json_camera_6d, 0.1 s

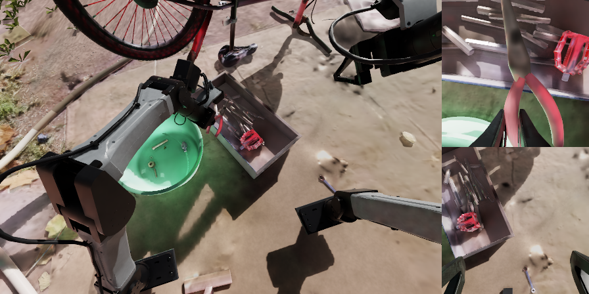R 292 -164 332, -8 -9 99, 95 -30 5, 98. L -36 -96 582, 42 14 90, 73 54 -42, 14. Camera 687, -7 -38 -92
{"right": {"position": [0.292, -0.164, 0.332], "rotation": [-0.298, -0.949, -0.107, 0.951, -0.304, 0.052], "gripper": 0.098}, "left": {"position": [-0.036, -0.096, 0.582], "rotation": [0.539, -0.832, -0.127, 0.730, 0.537, -0.423], "gripper": 0.014}}

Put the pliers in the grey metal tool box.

{"right": {"position": [0.292, -0.164, 0.332], "rotation": [-0.298, -0.949, -0.108, 0.951, -0.304, 0.052], "gripper": 0.098}, "left": {"position": [-0.010, -0.117, 0.588], "rotation": [0.440, -0.887, -0.142, 0.797, 0.459, -0.394], "gripper": 0.000}}
